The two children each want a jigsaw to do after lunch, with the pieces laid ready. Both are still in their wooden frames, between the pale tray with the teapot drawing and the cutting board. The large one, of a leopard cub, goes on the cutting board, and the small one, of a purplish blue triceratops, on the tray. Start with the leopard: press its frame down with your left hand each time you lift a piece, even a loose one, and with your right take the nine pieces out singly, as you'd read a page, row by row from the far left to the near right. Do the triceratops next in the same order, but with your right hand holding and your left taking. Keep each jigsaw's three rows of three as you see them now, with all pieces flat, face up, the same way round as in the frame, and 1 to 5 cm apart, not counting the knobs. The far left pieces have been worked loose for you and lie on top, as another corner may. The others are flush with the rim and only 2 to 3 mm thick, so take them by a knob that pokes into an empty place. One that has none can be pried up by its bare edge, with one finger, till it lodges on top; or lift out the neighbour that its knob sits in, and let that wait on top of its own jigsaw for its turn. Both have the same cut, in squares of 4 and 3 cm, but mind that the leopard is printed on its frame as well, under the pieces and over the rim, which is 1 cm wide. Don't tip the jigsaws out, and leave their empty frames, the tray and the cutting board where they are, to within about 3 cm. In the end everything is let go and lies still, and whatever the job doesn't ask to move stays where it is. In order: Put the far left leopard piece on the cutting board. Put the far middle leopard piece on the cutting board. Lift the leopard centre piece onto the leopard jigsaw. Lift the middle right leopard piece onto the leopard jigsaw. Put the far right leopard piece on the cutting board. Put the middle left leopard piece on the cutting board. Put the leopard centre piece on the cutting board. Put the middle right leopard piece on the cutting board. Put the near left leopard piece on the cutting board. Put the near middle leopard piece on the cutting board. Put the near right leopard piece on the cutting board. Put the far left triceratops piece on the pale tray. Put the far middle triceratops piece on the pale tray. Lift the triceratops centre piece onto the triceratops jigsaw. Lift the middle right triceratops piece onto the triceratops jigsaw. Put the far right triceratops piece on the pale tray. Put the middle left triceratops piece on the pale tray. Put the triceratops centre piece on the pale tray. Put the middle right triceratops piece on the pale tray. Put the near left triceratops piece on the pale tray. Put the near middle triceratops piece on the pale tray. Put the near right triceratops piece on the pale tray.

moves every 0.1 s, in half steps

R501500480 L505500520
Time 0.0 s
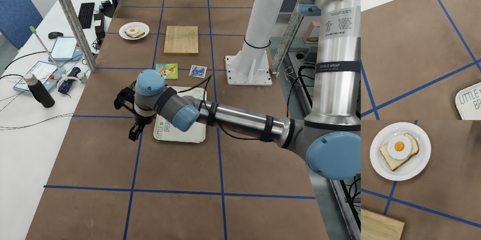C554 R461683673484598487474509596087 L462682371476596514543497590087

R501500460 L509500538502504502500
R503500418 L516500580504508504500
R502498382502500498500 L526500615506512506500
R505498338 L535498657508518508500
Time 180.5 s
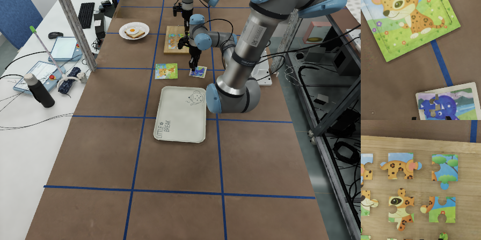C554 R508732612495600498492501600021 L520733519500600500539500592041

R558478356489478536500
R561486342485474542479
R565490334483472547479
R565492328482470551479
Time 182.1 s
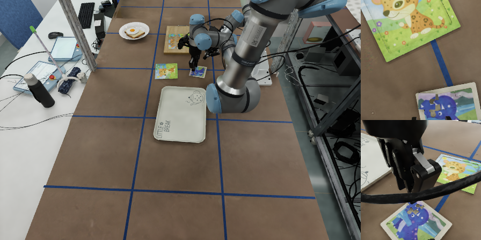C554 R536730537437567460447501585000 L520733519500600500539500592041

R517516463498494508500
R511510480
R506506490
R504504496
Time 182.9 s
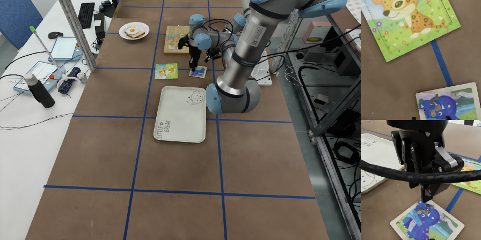C554 R537732534436565458445500583000 L520733519500600500539500592041

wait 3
R502520500 L490506502
R506540498500502500500 L480512505
R508554498 L476532505
R506560498500504500500 L474548507
R504550498 L480554505
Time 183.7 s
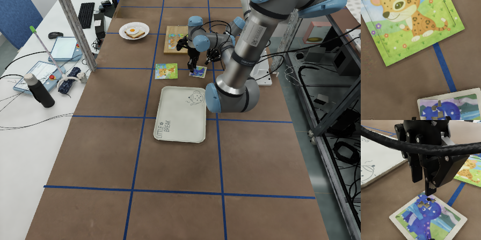C554 R538737533436565459446500584000 L518736519500600500539500592041

R502538498 L486556504
R502526498 L492540504
R500518498 L496526504
R500512500 L498514504
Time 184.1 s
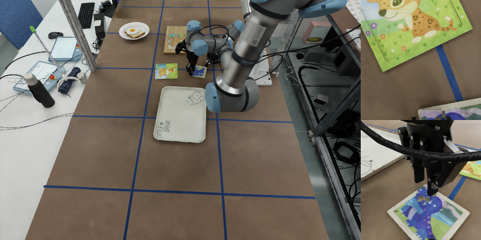C554 R538741533436565459446500584000 L517742519500600500539500592041

R500508500 L500506504
R500504500
hold
hold
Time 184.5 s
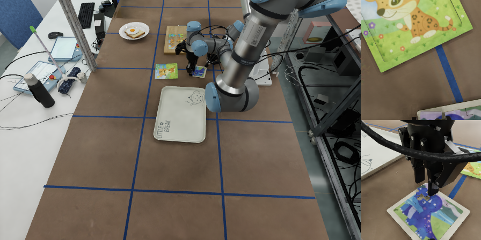C554 R538742533436565459446500584000 L517743520500600500539500592041

hold
hold
hold
hold
R500502500
hold
hold
hold
hold
hold
R500502500
R500504500
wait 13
L500506500500504500500
L498512500500508500500
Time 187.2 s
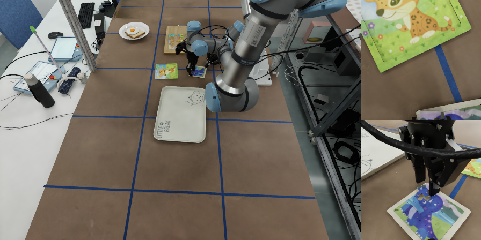C554 R538742533435564459447500584000 L517742520500600500540500592041

L498514500500508500500
L500514498500506500500
L500512500
L500508500
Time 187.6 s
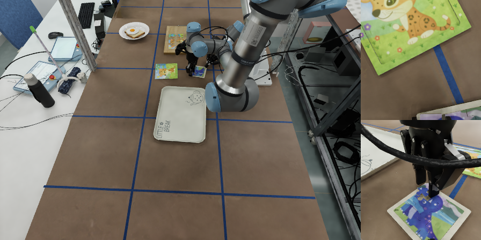C554 R538742533435564459447500584000 L516744520500600500542500591041

L502506500
L502504500
L502504500
hold
hold
hold
hold
hold
hold
hold
hold
hold
hold
hold
L502502498
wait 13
L502498498
L502496498
L502494498
L502494498
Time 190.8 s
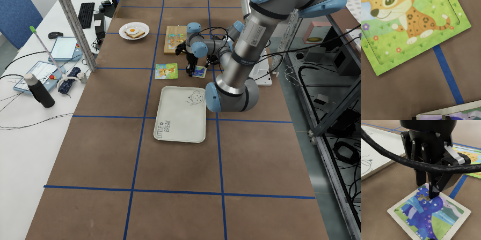C554 R538742533435564459447500584000 L516744520500600500542500591041

L502494498
L500496500
L500496500
L500496502
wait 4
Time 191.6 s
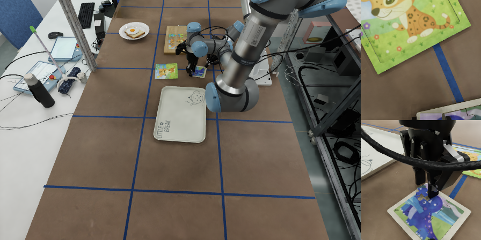C554 R538742533435564459447500584000 L517744519500600500542500591041

hold
hold
hold
hold
hold
hold
L500502500
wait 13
L500500500500500500471
L500500500500500500471
L500500500500500500471
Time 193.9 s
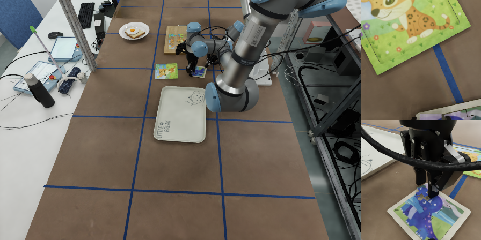C554 R538742533435564459447500584000 L517744520500600500542500591033

hold
L500500498500500500486
L500500498500500500486
L500500500500500500486
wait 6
L500494500
L500486498
L500480498
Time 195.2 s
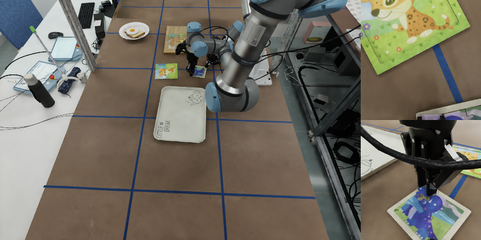C554 R538742533435564459447500584000 L517743520500600500542500591026

L498474498
L498478500
L496484500
L498490500
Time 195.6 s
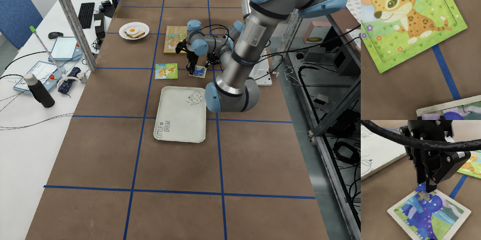C554 R538742533435564459447500584000 L517741519500600500542500591026

L498494500
L498496500
L498496500
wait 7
L496486490
L491470480500498500490
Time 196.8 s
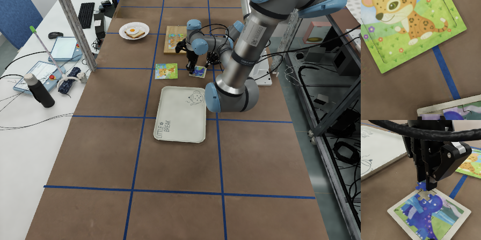C554 R538742533435564459447500584000 L516740519500600500542500591026

L476464441500494500490
L461464403500492500490
L441474356500488500490
L426482320500486500490
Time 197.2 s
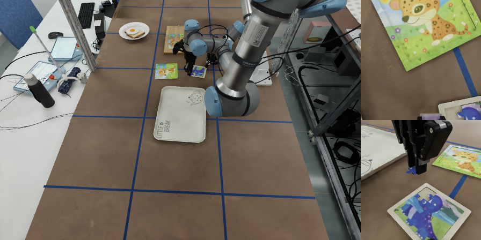C554 R538742533435564459447500584000 L512736509500600500540500592026

L418490294500482500490
L411494281500480500490
L409496275500480500490
L409498271500480500490
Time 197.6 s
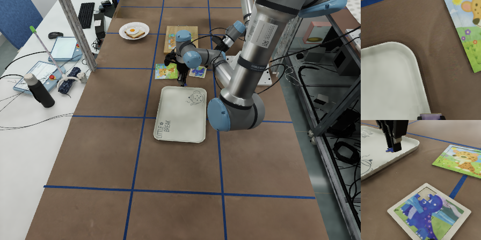C554 R538742533435564459447500584000 L501735484500600500532500595026

L409500271500480500490
L409502273500482500490
L420518296500484500490
L430536320500486500490
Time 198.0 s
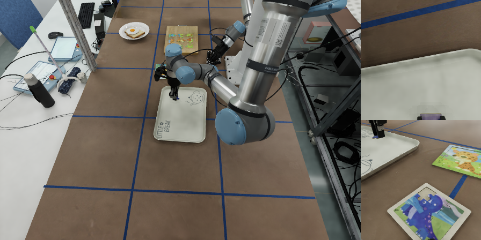C554 R538742533435564459447500584000 L491735457500600500525500597026

L450548370500488500490
L467554411500492500490
L482546449
L491536470
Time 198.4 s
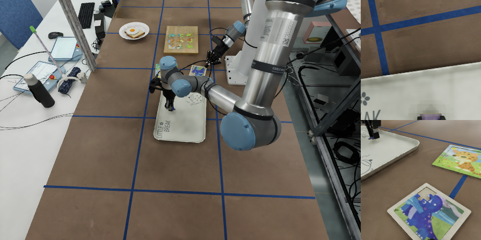C554 R538742533435564459447500584000 L486741445500600500521500598026

L496524484
L498516492
L500510494500498500514
L500506496500500500511
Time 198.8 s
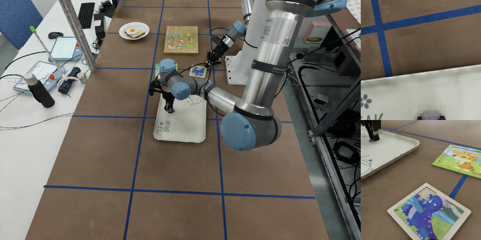C554 R538742533435564459447500585000 L485743444500600500521500598026

L500504498500500500511
L500504498500500500511
L502504498
hold
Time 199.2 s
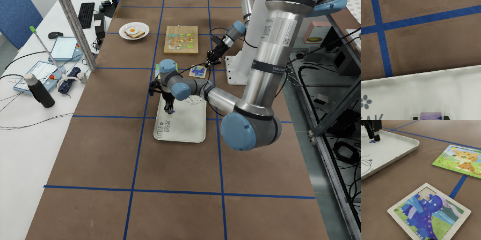C554 R538742533435564459447500585000 L485743444500600500521500598037

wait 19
L500480504500496500500
L502462510500492500500
L519448547500474500500
L535442583500456498500
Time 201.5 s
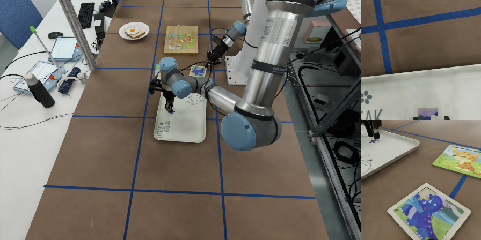C554 R538742533435564459447500584000 L486740446500600500517500599037

L556452632500430498500
L575466672500410498500
L586480699500388500476
L595490715500372500476
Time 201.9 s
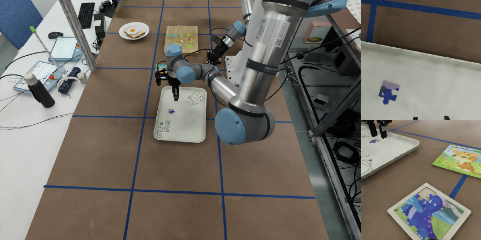C554 R538742533435564459447500585000 L494735464500600500482500598037

L599494723500362500476
L601498727500356500490
L601498729500360500492
L601502729498362500500
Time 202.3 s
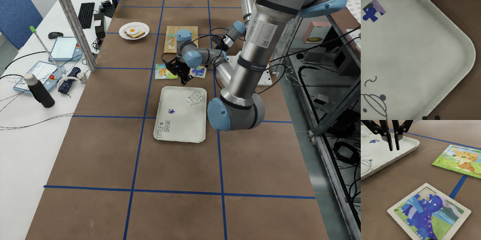C554 R538742533435564459447500585000 L505735492500600501431499572013

L595512713498378500500
L588522697500392500500
L569538650500418500500
L549550607500442500500
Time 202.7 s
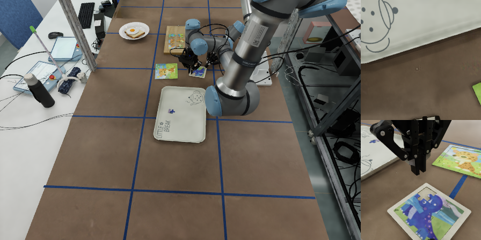C554 R538742533435564459447500585000 L515737515500600500406500534013

L532544565500464500500
L517532535500480500500
L511520518500490500500
L506512508
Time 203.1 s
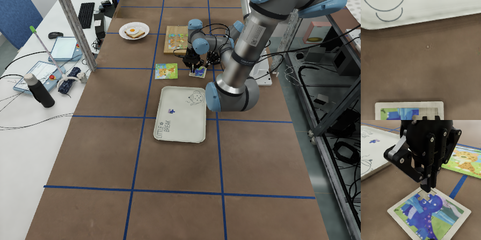C554 R538742533435564459447500585000 L518741521500600500403500523013

L504508504
L502506502
L502504502
hold
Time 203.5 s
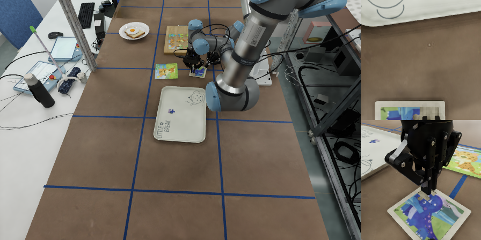C554 R538742533435564459447500585000 L518742521500600500402500522013

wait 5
L500504498
L502510496
L502514496
L502516496
L502516496
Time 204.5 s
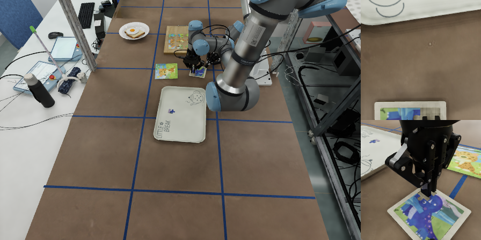C554 R538742533435564459447500585000 L519743521500600500403500522013

L500512496
L500510496
L500506496
L500504496
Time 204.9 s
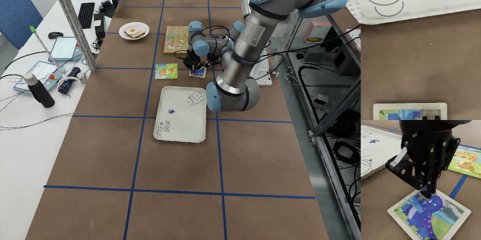C554 R538742533435564459447500585000 L519744521500600500403500522013

L500504498
hold
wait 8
L500498500500500500486
L500498500500500500486
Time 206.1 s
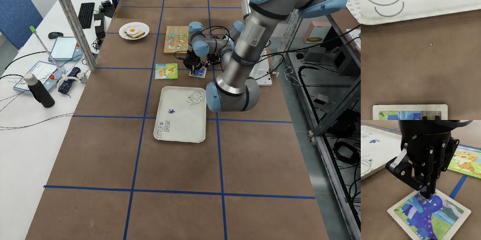C554 R538742533435564459447500585000 L519744521500600500402500522013

L500498500500500500486
hold
L500498500500500500493
L500498500500500500493
L500500500500500500493
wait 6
L500494500
L500486500
L500480500
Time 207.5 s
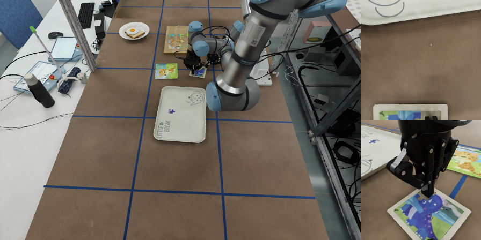C554 R538742533435564459447500585000 L519744521500600500402500522006

L500474500
L500478500
L500484500
L498490500
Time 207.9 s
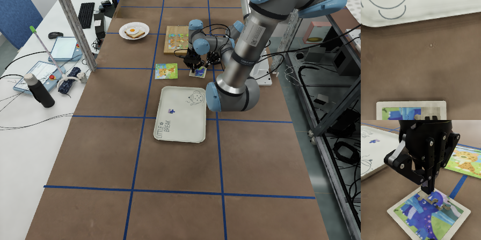C554 R538742533435564459447500585000 L519741521500600500402500522006

L498494498
L498496498
hold
hold
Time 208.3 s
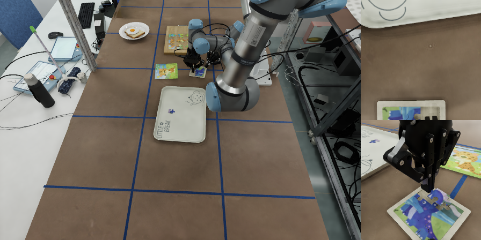C554 R538742533435564459447500585000 L519741521500600500402500522006

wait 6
L496486492
L494470484
L476462449
L461458415
L442468372
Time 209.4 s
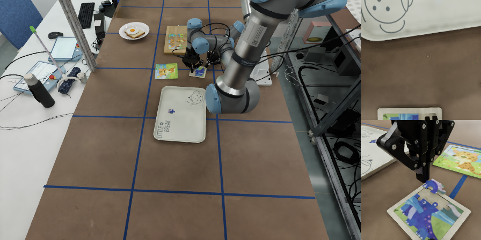C554 R538742533435564459447500585000 L516737516500600500402500522006

L425478338
L414486313
L408492299
L405494291500498500493
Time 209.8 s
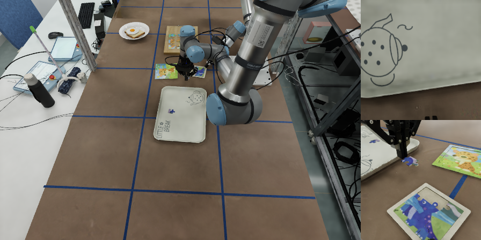C554 R538742533435564459447500585000 L506735494500600500402500522006

L403494287
L405498289
L405500291
L418518316
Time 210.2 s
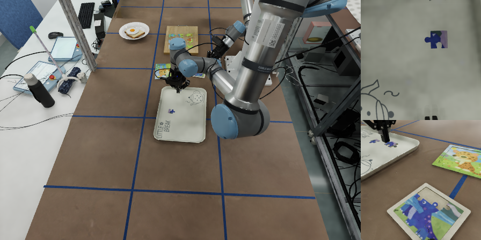C554 R538742533435564459447500585000 L495735469500600500402500521006

L429532340
L450544385
L468550423
L481542457
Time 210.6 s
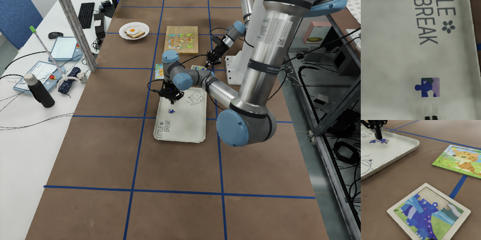C554 R538742533435564459447500585000 L488740454500600500402500521006

L489532476
L494520488
L498512494
L498506498500498500519
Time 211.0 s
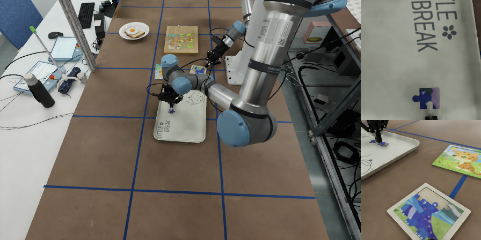C554 R538742533435564459447500585000 L487743451500600500402500521006

L500502500500498500519
L500502500500498500519
L500500500500500500519
L500500500500500500507
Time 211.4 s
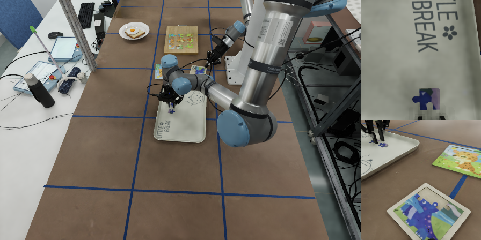C554 R538742533435564459447500585000 L487743451500600500402500521025

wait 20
L502482506500504500500
L504464510500506500500
L521450547500526500500
L535442581500544500500
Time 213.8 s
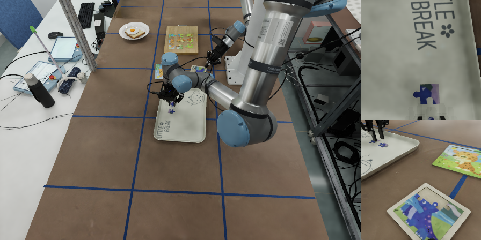C554 R538742533435564459447500585000 L488740453500600500403500525025

L556452630500570500500
L575466670500592500500
L588478695500614500488
L597488711500630500488
